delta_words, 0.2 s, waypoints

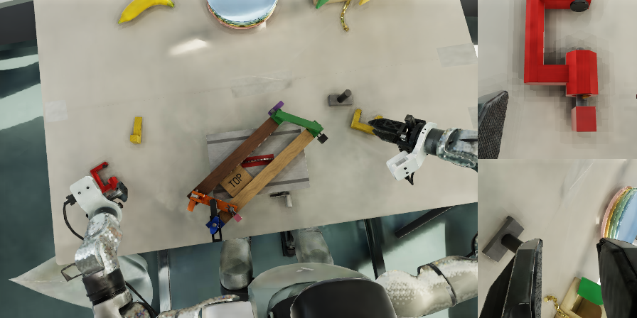R 290 662 173, -65 65 40, -55 -76 33, 26. L -311 777 45, -28 81 52, 85 -4 53, 65. Camera 833, 0 99 16, 100 0 0

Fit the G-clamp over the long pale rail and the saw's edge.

R open 2 L left 5 down 6 near 7 tipnear 1 tipleft 1 open 1
